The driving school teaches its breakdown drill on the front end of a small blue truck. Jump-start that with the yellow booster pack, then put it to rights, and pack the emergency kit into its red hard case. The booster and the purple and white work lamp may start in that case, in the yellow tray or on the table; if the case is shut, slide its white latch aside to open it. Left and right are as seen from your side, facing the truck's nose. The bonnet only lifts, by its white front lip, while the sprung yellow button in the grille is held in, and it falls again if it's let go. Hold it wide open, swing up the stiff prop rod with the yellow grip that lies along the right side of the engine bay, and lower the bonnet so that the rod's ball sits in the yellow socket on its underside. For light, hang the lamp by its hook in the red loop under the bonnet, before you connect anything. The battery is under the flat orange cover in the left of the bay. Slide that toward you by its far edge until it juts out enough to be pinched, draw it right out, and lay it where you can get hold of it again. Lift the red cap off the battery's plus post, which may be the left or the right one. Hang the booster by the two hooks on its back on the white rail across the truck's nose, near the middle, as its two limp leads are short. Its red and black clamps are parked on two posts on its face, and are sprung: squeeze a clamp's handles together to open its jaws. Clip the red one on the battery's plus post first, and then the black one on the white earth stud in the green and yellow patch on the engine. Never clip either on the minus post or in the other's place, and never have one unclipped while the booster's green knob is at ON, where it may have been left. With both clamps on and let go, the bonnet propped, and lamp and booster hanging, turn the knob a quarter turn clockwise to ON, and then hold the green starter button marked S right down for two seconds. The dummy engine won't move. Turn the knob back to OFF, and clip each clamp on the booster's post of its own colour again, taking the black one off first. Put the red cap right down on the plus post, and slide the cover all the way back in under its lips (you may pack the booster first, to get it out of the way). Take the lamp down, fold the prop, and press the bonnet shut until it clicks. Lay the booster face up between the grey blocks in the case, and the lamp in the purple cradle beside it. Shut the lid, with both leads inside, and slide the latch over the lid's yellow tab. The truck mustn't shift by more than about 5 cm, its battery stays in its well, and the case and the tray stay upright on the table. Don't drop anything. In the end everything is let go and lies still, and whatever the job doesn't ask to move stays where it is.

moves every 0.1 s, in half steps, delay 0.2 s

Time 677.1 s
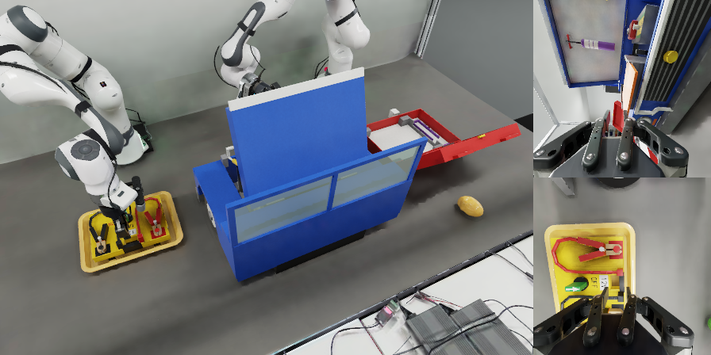C545 R385741428500600500536500407037e318616507 L521705545571506429487599496028e544613631

L479546485509500481500
L481548485509500481500
L481546487509498483500
L485542491509498487500
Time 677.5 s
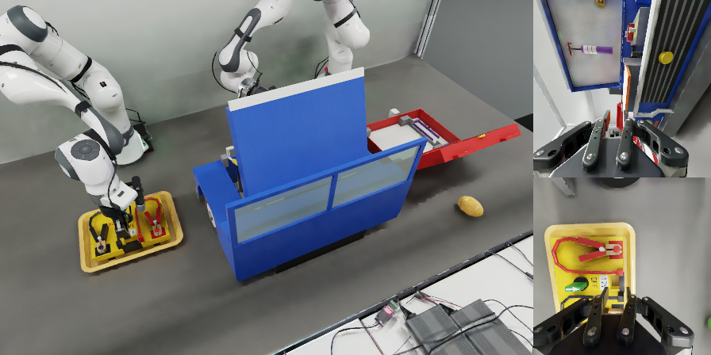C545 R385741428500600500536500407037e318616507 L519707543570501428494600496028e540617629

L485538493511498491500
L488534495512498493500
L490532495512496493500
L490532497512496493500
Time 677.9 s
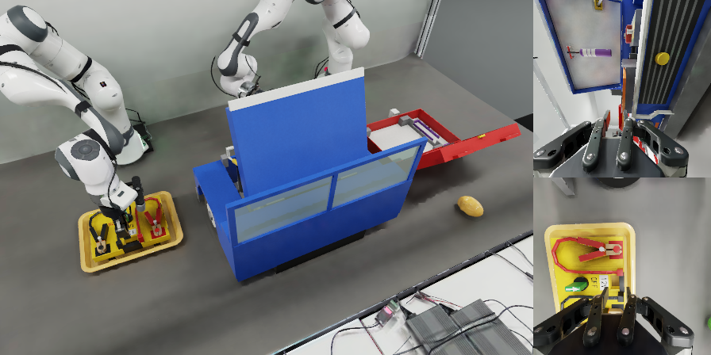C545 R385741428500600500536500407037e318616507 L519709543569498428497600495028e538619628

L492530497510496495500
L496528498506496498500
L500520500
L504510502
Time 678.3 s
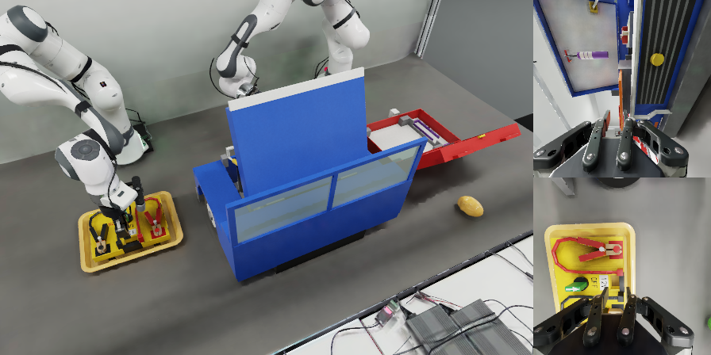C545 R385741428500600500536500407037e318616507 L517711542569499428500600499028e536621627

L504502504
L506496506
L506496506
L506494506
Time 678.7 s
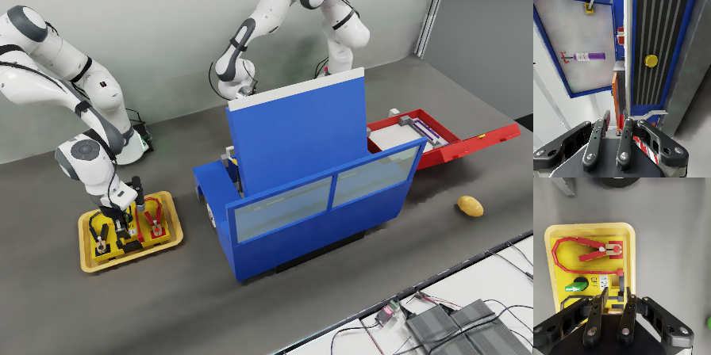C545 R385741428500600500536500407037e318616507 L517714541570499428501600500028e535623626

L506494506
L504494504
L504494504
L504492502
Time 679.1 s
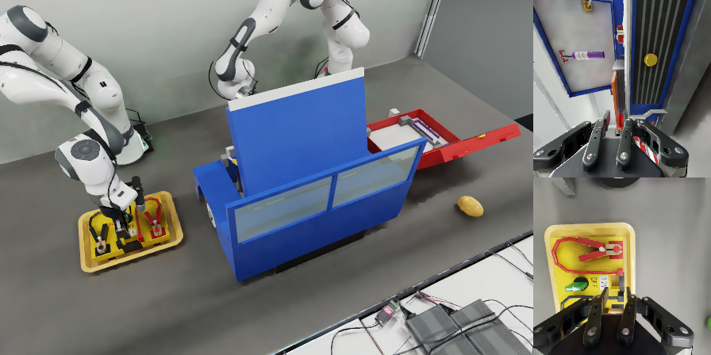C545 R385741428500600500536500407037e318616507 L517714542571500429501600500028e535623626

L504494502
L504494502
L504496502
L504500502
L504500504
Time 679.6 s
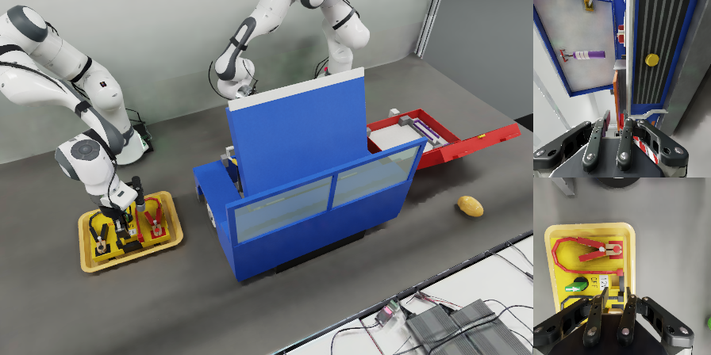C545 R385741428500600500536500407037e318616507 L517713542571500429500600500028e535622627

L504502502
hold
hold
hold
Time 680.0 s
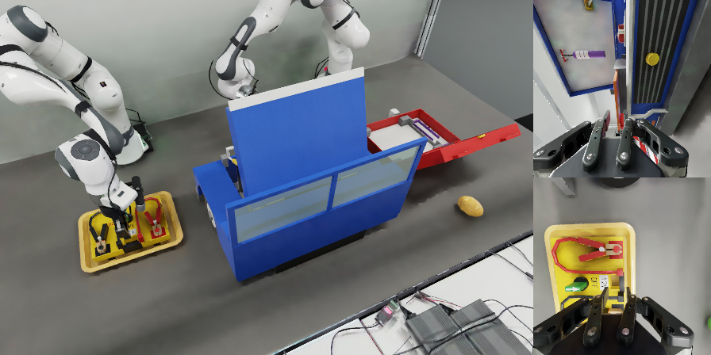C545 R385741428500600500536500407037e318616507 L517713542571500429500600500028e535622627

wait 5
L513500487500504500500
L526500476
L526500474500506500500
L526498466500508500500
L522496462498508500500
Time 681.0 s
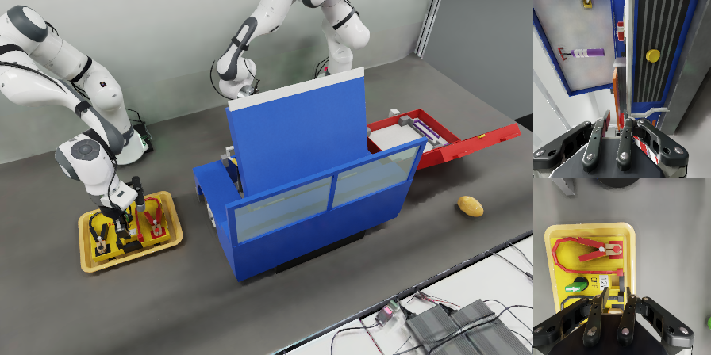C545 R385741428500600500536500407037e318616507 L520713542571500430501600501028e536621626

L518496465498508500500
L510496471498508500500
L506498474496508500500
L504498474496508500500
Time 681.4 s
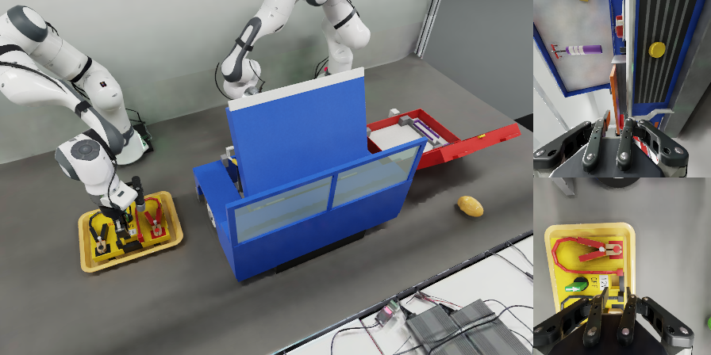C545 R385741428500600500536500407037e318616507 L524713538571501430501600502028e539620625

L504498472496508500500
L506498472496506500500
L506496472496506502500
L504496474496506502500
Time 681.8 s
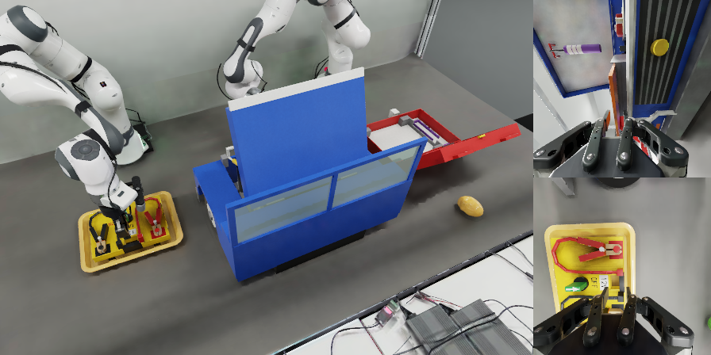C545 R385741428500600500536500407037e318616507 L526713536571501429501600502028e539620625

L499496478496508502500
L497496482496508500500
L495498482496508500500
L495500484496508500500
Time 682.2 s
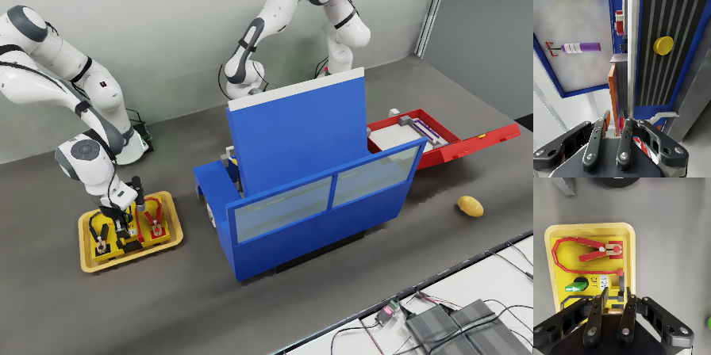C545 R385741428500600500536500407037e318616507 L527713535571501430500600502028e540619624

L495500484496508500500
L497500486498506500500
L497502488
L499504492
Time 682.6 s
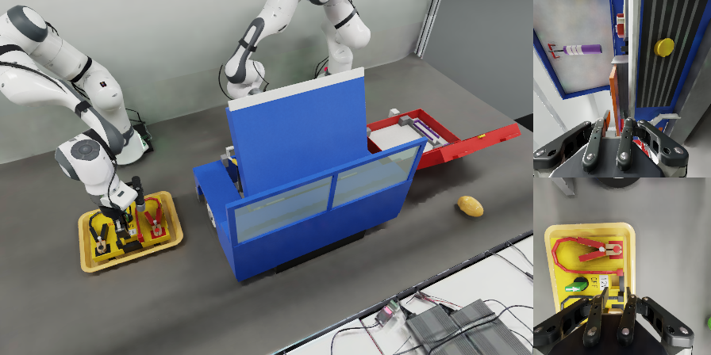C545 R385741428500600500536500407037e318616507 L527712534570500428501600501028e540619624

L500504494
L500506498
L500508500
L500508502
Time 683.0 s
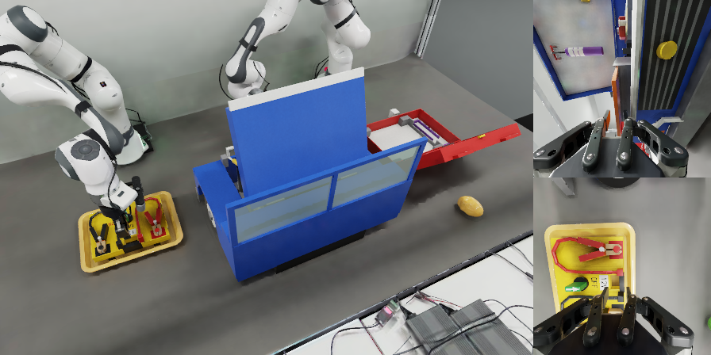C545 R385741428500600500536500407037e318616507 L527712533569500427501600500028e541619625

L500508502500500500472
L500508502500500500472
L500508502500500500472
L498500504498498498488
